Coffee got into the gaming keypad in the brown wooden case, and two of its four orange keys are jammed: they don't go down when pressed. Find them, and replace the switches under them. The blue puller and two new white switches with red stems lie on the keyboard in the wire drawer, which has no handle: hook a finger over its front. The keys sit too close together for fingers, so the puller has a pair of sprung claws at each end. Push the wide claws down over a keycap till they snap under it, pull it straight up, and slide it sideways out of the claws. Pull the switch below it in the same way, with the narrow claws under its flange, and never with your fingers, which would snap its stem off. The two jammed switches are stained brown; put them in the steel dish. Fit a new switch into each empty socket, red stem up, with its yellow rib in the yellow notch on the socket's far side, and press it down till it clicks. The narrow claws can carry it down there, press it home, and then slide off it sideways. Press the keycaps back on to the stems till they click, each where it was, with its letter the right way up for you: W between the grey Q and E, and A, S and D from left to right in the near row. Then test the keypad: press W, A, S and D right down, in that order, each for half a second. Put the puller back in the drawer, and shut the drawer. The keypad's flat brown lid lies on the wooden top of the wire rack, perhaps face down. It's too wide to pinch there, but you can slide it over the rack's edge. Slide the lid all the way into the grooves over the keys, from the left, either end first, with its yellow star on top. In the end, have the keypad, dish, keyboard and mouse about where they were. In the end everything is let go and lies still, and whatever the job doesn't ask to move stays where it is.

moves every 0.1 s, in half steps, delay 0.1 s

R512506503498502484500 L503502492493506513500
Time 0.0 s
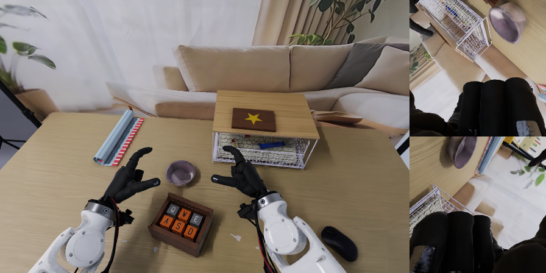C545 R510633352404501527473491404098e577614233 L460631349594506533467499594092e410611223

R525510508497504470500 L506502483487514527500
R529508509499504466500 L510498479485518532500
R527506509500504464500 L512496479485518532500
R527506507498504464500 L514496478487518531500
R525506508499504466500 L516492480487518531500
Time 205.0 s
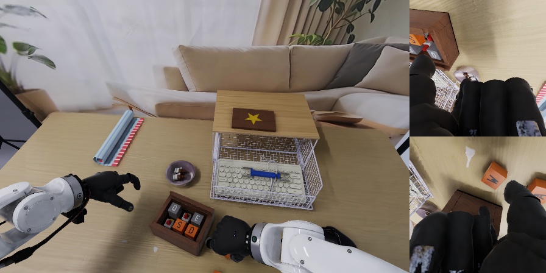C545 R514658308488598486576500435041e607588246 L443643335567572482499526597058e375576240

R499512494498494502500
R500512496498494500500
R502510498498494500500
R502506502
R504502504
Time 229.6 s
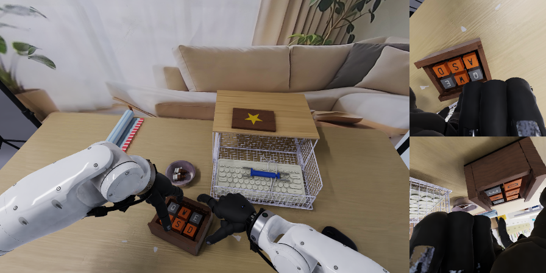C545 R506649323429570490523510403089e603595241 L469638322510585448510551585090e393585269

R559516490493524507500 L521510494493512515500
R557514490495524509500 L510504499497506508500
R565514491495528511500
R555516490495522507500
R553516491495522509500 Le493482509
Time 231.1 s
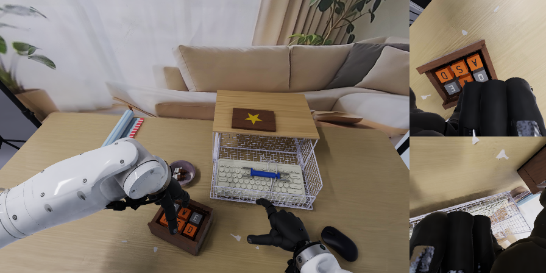C545 R540656321420555526467497406090e609587223 L472639321499583444511555583090e398581277

R514510501498510502500
R514510501498508502500
R512508501498508504500
R508506499
R502504498 Le496490504
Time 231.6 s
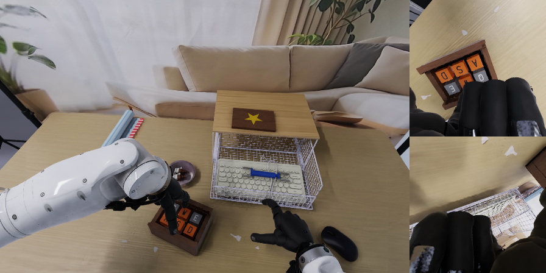C545 R543658322421553531460495408090e608588222 L472640321499583444511556582090e398581277

Le496490504
hold
hold
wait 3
R501500514 L500524500
R501500530 L498548500
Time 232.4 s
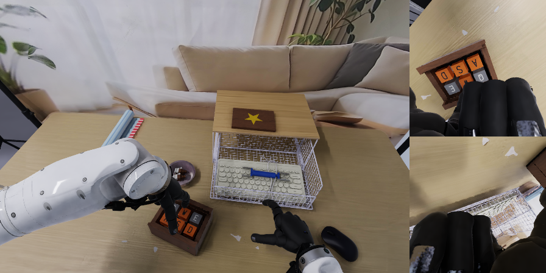C545 R543658322421553531460494409090e608589222 L472640321500583445511555583090e397580277

R502498542 L497548494
R502498542 L499534492
R503498552 L499524494
R504498562 L499524494
R507496568 L500516496
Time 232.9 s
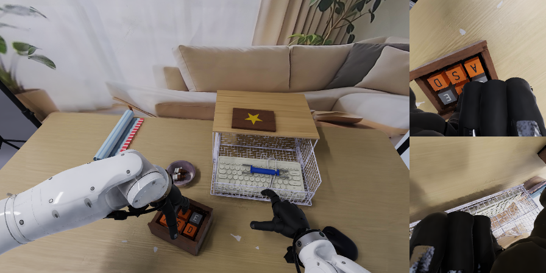C545 R544658332421553531460494409090e605593226 L471648321500583445511555583090e398582276

R507496568 L500508496
R507496570 L502504496
R505496570 L502504496
R507496570 L502504496
R507496570 L502504496
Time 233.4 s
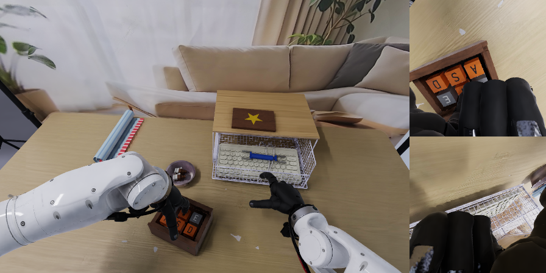C545 R546658348421552531460494409090e600598236 L471649321500583445511555583090e398583276

R507496570 L502486498
R505496568 L504468500
R506496556 L479472494
R504496542 L450484487
R504496536 L434494479
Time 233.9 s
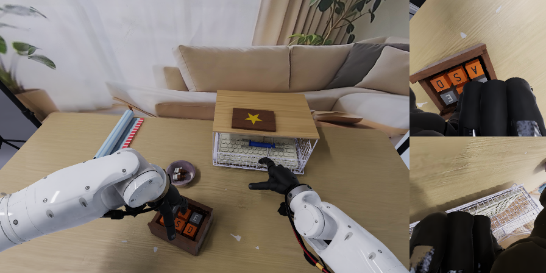C545 R547658363421552531460494409090e595601246 L469646319499583444511556582090e396581275

R503496534 L437496476
R503496530 L462504486
R503496526 L487514493
R502496516 L500518498
R501496508 L498522498
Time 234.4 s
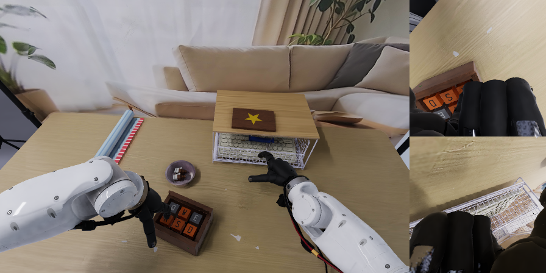C545 R547658370421552531460494409090e593602250 L458648315499583444511556582090e387578267

R498498476 L498512500
R495498448 L500504498
R498504456 L498504498
R500504482 L498504498
R502498498 L498504498
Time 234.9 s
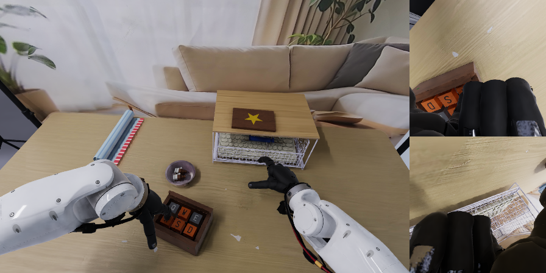C545 R546658363421553531460494408090e595601246 L459649316499583444511555583090e387579267

L498504498
L500486502
L502468504
L531470493
L558484482
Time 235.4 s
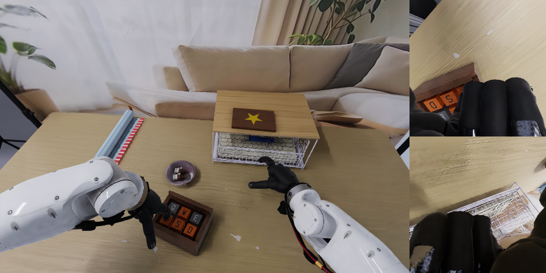C545 R547658363421553531460495409090e595601246 L459647315499582443510556582090e388579268

L564494475
L533504487
L510514497
L500520500
L498522498
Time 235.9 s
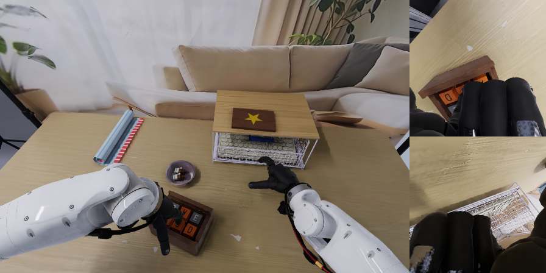C545 R547658363421553531460495409090e595601246 L468648312499583444511556582090e392581271

L500512498
L498504498
L498504498
L498504498
L498504498
L498504498
L500486500
L502468502
L531472493e517508512
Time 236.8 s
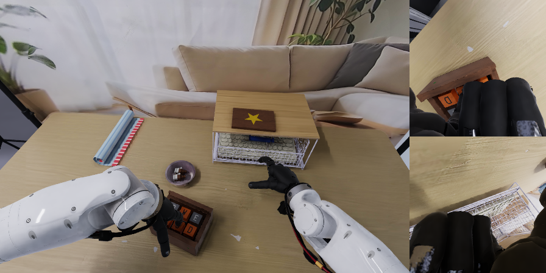C545 R547658363421553531460495409090e595601246 L467648311499583444511556582090e392582271

L559484484e534520521
L566494473
L533506485
L508514495
L498520498
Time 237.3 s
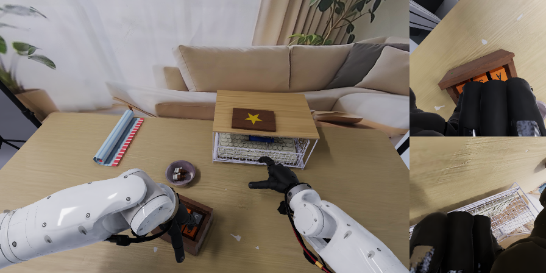C545 R547658363421553531460495409090e595601246 L477647308499583444511556582090e397585274

L498522498
L498514500
L498504500
L498504498
L498504498
L498504498
L498504498
L500486500
L500468502
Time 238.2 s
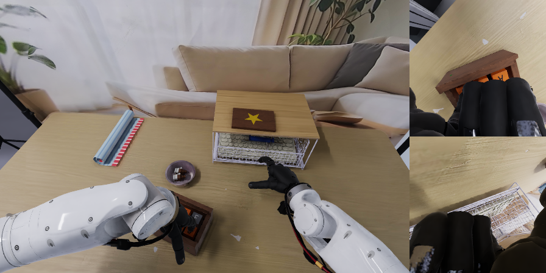C545 R547658363421553531460495409090e595601246 L477649307499583444511555582090e397585272

L493452509509494491500
L482446516518490480500
L467462513521486474460
L461476514521484472460
L451486511521484472475
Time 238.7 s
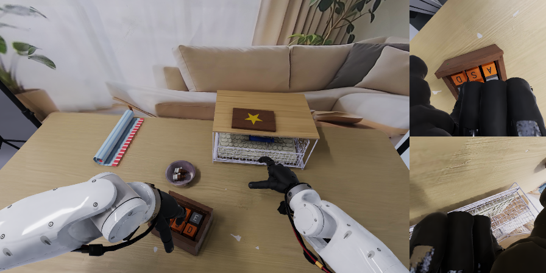C545 R547658363421553531460495409090e595601246 L473640310515588455512544589058e387581264

L447490515521484472492
L443496514519484472500
L441498516521484472500
L437500514521484474500
L439500514520486476500
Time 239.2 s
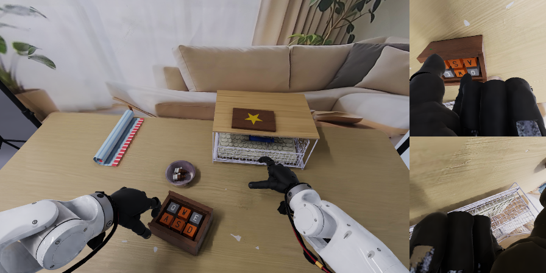C545 R547658363421553531460495409090e595601246 L460638315545586477508522597041e373570244

L459502508511490487500
L465502508509492487500
L469496511512492483500
L461502512511490487500
L477502506507494491500
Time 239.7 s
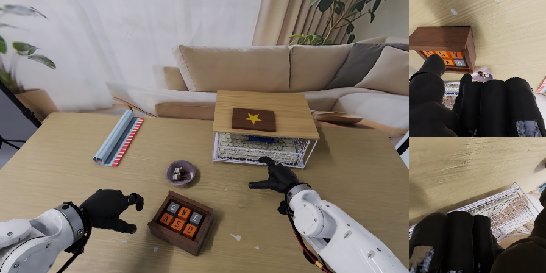C545 R547658363421553531460495409090e595601246 L450638318560579492502509600041e369560236

L482500504505494491500
L482498506507494491500
L482498504507494493500
L484498504505496491500
L484498506505496491500
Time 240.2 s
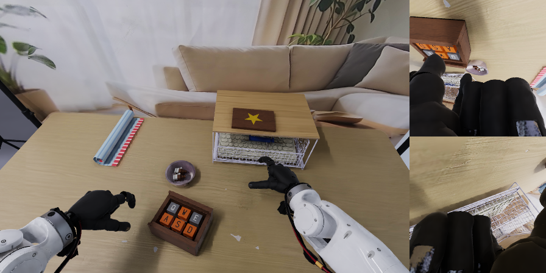C545 R547658363421553531460495409090e595601246 L446637319567574500497503600041e369557235

L482498506505494493500
L486498503505496493500
L492500503
L496500502
hold
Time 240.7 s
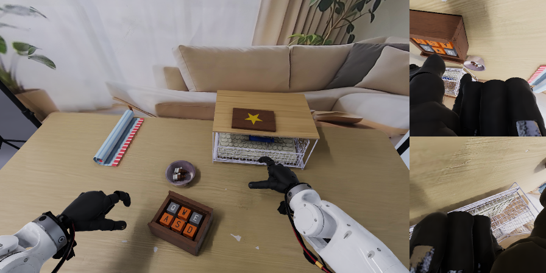C545 R547658363421553531460495409090e595601246 L443637320571571504494500600041e369556234

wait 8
R488456501497500490500
R476414502494498482500
R462382498494496484500
R463384488495500486500
R466384501493502487500
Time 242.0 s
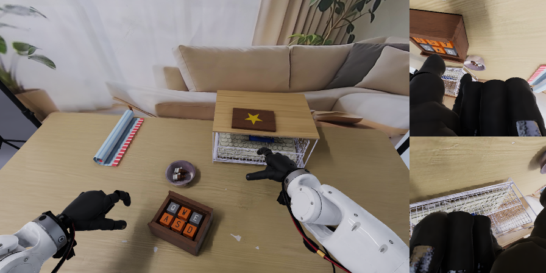C545 R543643362428563529458493409090e599596249 L443637320571570504494500600041e369556234

R468386521491502489500
R476396557491504491500
R484412580489508491500
R491438587489508493500
R496458583491506495500
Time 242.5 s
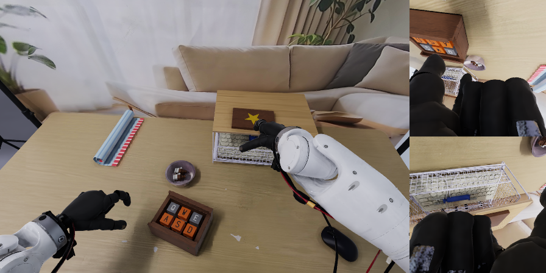C545 R538621372435572524453487413090e598590264 L443637320571570504494500600041e369556234

R502474576491508495500
R501482548496504498500
R499490548494504499500
R502498560488508497500
R501492570490508497500
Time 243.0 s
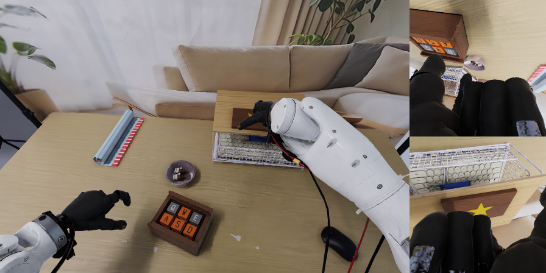C545 R538617387439576522448481417090e589584279 L443637320571570504494500600041e369556234

R501490548494504499500e458484538
R502500538494504499500
R500506536494504501500
R500504536496504498500
R501502528496504498500
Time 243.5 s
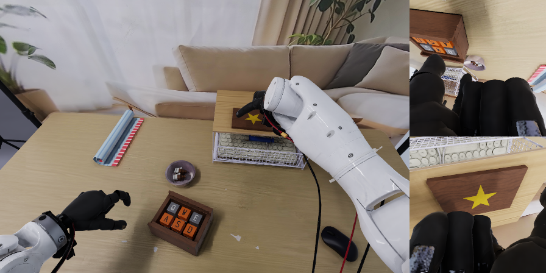C545 R539617399440578520444477421090e578580288 L443637320571570504494500600041e369556234

R500502524
R500502520496500498500
R500502516
R499500514498502500500
R499502514
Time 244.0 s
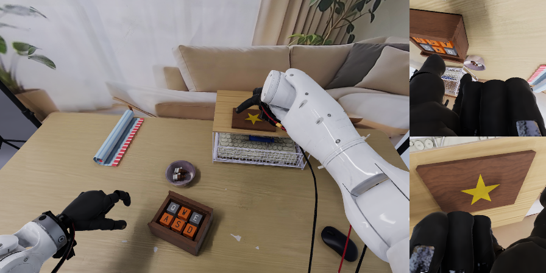C545 R539617404441579518442475422090e573576293 L443637320571570504494500600041e369556234

R498500516498502500500
R497498510
R498496504
hold
hold
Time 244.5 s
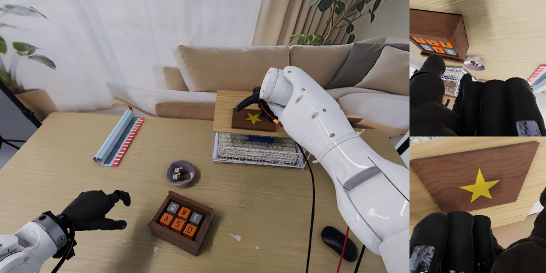C545 R539618406441579518441474423090e570575294 L443637320571570504494500600041e369556234

R500514502
R500528502
R500538500
R500540498
R497526486
R495512474
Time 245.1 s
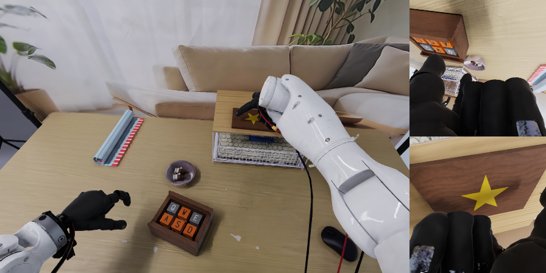C545 R540624406442579519441474423090e569577294 L443637320571570504494500600041e369556234

R495502468
R495502468
R493504469
R495504468
R498504480
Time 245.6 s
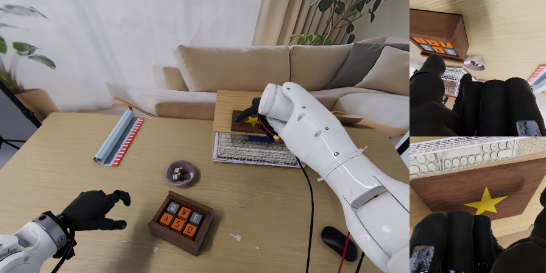C545 R539624399441579519441474423090e575581290 L443637320571570504494500600041e369556234

R498504482
R496502480
R496504478
R499504486
R499504488
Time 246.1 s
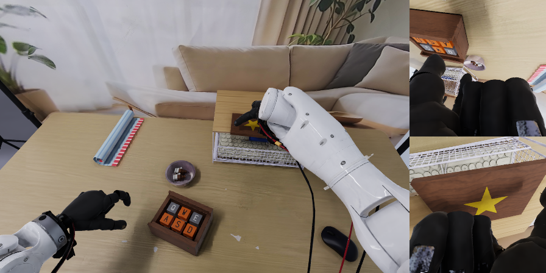C545 R538624395441579519441474423090e578583287 L443637320571570504494500600041e369556234

R499504486
R498504482
R498504482
R499504488
R499504494
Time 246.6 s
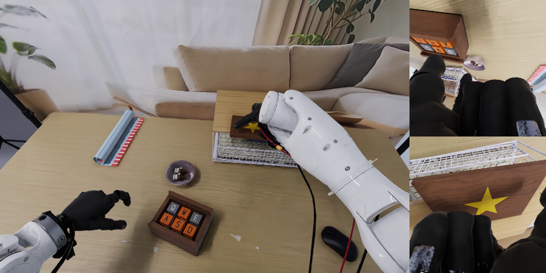C545 R538624392441579519441474423090e580584285 L443637320571570504494500600041e369556234

R502504496
R502504498
R502504498
hold
hold
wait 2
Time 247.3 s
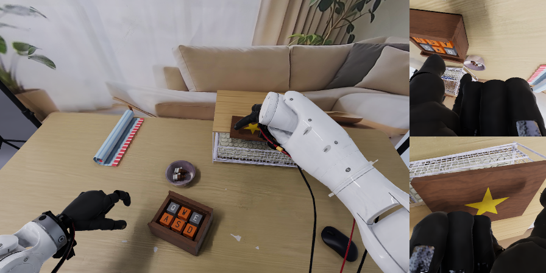C545 R538625391441579518442474423090e580584285 L443637320571570504494500600041e369556234

hold
R500470504
R501440506
R512434499513500509500
R524452483522500516500
R537486468523502524460
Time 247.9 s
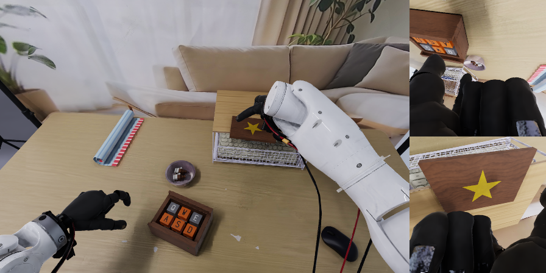C545 R539616391438575522442475422090e584583283 L443637320571570504494500600041e369556234

R533494465525502528460
R536504458521504530465
R534506454517504532482
R535510452516506535495
R533512452514506535500
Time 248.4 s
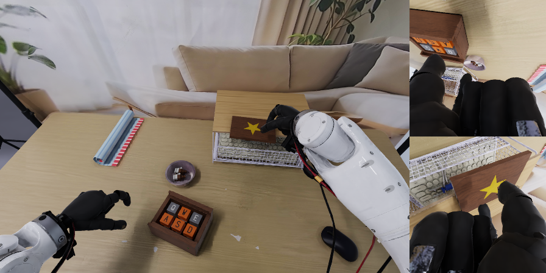C545 R549615381421548537447475419030e593596261 L443637320571570504494500600041e369556234

R529516453508506535500
R526516455506508538500e488538425
R520516460506510538500e477538432
R514520462502510538500
R509518467500510536500
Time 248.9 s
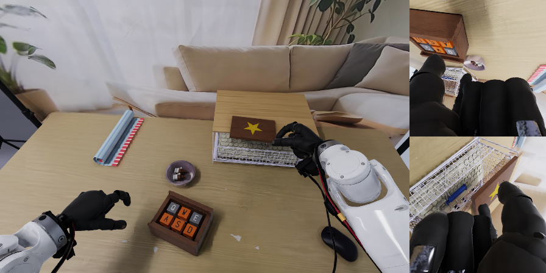C545 R554619371413521544451463421030e592604244 L443637320571570504494500600041e369556234

R507516471500510536500
R502514476498510538500
R500514478496512537500
R494514484495514535500
R491512489495514535500
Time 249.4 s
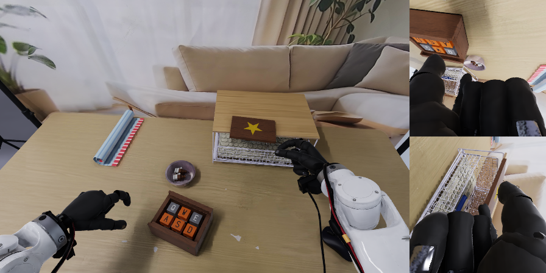C545 R555623364415494552459446427030e584610234 L443637320571570504494500600041e369556234

R487508495494514537500
R488508497491516535500
R486508499491516535500
R482506500491516535500
R482504506491516533500
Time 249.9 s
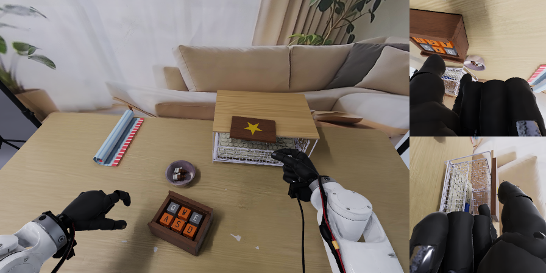C545 R551626363428473564470430436030e572615230 L443637320571570504494500600041e369556234

R481500508491518533500
R481498512491520533500
R479496512491518533500
R479494514491520531500
R482492518491522531500
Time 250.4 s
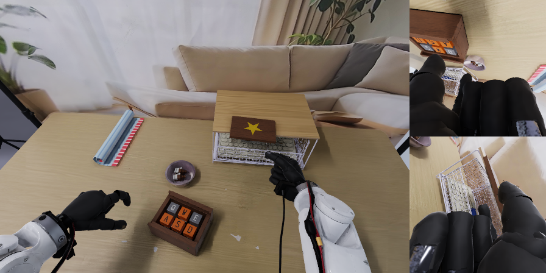C545 R546628365449462577483417448030e557618230 L443637320571570504494500600041e369556234

R480490518491522531500
R482490518491522531500
R482488520491522531500
R484488520491524529500
R491488513496514517500
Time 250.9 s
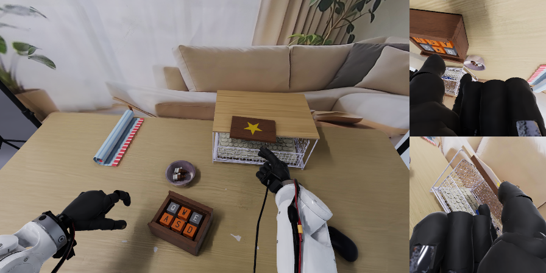C545 R542628368476461589496409459030e540618233 L443637320571570504494500600041e369556234

R491490513499506510500e493498511
R497492514499508508500e505500512
R492492517499506506500
R490492517499506506500
R492492517499506508500
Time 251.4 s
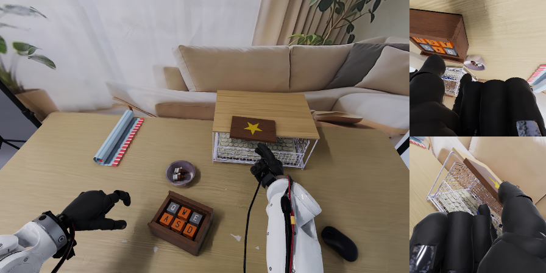C545 R540627371486462591501408461030e535617236 L443637320571570504494500600041e369556234

R491494515499506508500e501500512
R497494510498504504500e509502507
R498496504
R500494502
R500496502
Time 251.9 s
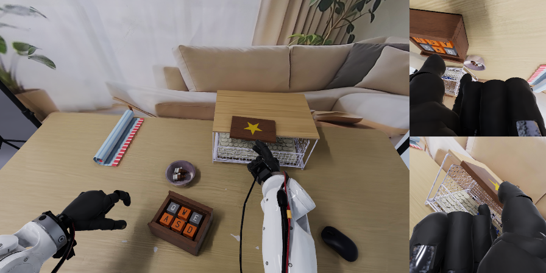C545 R539627373490463592504407463030e535617238 L443637320571570504494500600041e369556234

R500496502
R500494502
R500496502
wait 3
R502498520
R506498540500504500500
R508498543
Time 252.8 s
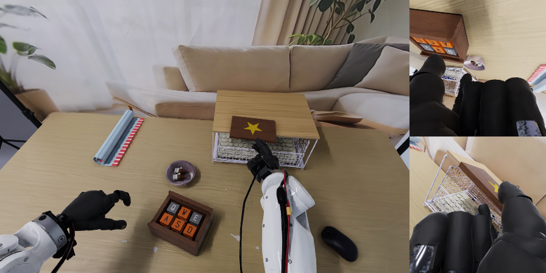C545 R539626377491462592504407462030e536616241 L443637320571570504494500600041e369556234

R508500539e522498536
R510502537e528498535
R508502537
R502502522
R501498508500500500470
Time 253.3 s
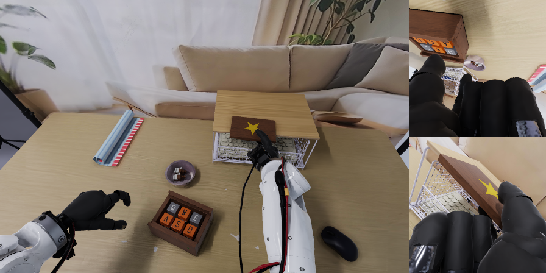C545 R540627385491463592503407463029e539615249 L443637320571570504494500600041e369556234

R500498502502500502470
R500496502502500502489
R500496502502500500492
R500494502502500500492
R500494502502500500492
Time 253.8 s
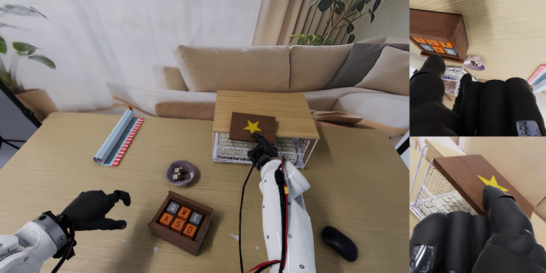C545 R541627386491463592504407463012e539615249 L443637320571570504494500600041e369556234

R499470490
R500444478
R500448484
R499478494
R497512494e508502495
R498510496e508502497
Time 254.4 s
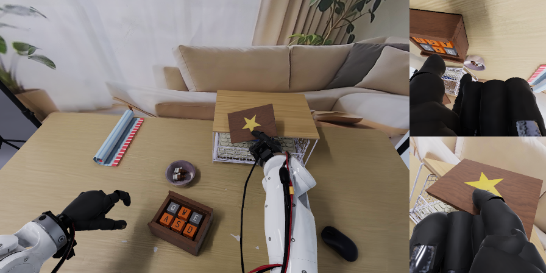C545 R541619383491461592503408461000e537615248 L443637320571570504494500600041e369556234

R502508496
R502508498
R502506498
R500506498
R500506498
R500504498
hold
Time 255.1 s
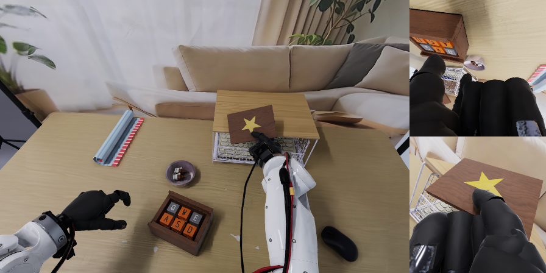C545 R541619383491461592503408462000e538616247 L443637320571570504494500600041e369557234

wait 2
R495496486504496502500 L522484514497498486492
R491490475509494505500 L543470528495498472492
R494490479509496505500 L537470528500498478500
R489488475515494507500 L533472531500498478500
R483484468525490512500 L542466534497498470500
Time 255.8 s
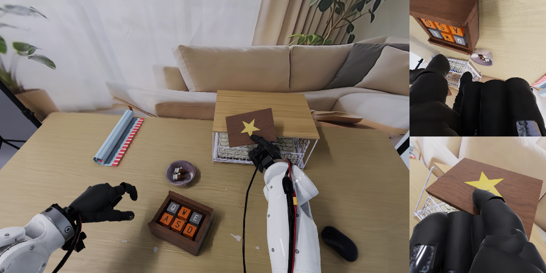C545 R539619379490457590508410458000e539617243 L450632324581559504493503600033e370561236

R485492471519490510500 L537468530498498476500
R481496468519490508500 L535468533498496476500
R474486464525490512500 L544462536497496470500
R479494468519492510500 L537468532498498476500
R476496466519490510500e515502472 L537468532498498476500
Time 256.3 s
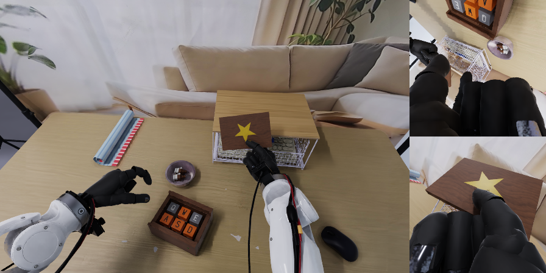C545 R534616371487439578520421442000e542618234 L460624332592538505491509599033e372569239

R470492461523488512500e517502472 L544462538497496470500
R473500467517490508500 L539468530498498476500
R473498467519490510500 L539468530498498476500
R468490459525488514500 L546464536497496470500
R473498467517490508500 L537470526498498476500
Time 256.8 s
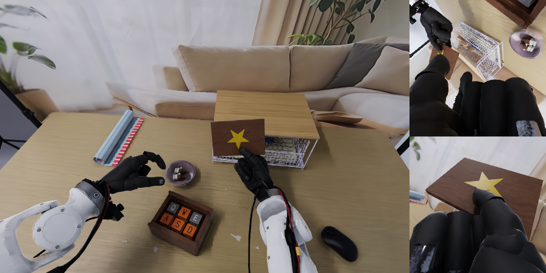C545 R527614362487424564534436431000e544618228 L470616340599516506491514599033e377579243

R477498470517492508500 L532476523498498478500
R477490470521492510500 L532478523498498476500
R475498472517492508500 L534478521498498476500
R484498482511494505500 L520486514498498484500
R488496483511494505500 L517490510501498490500
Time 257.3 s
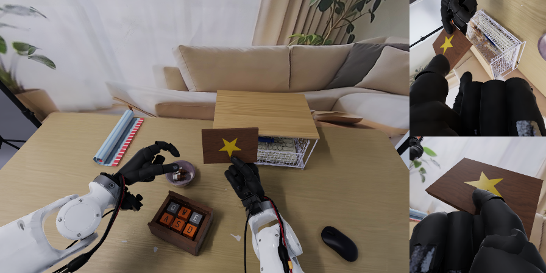C545 R521613354489415551543450425000e544618226 L479611345600496508493519598033e383587247

R488492483513494507500 L517492508499498494500
R488496485511496505500 L519492506499500494500
R491494489509496505500 L517492504e514518501
R491492491509496505500 L515494505499500494500e514518501
R491490491511498505500 L513498505499498494500
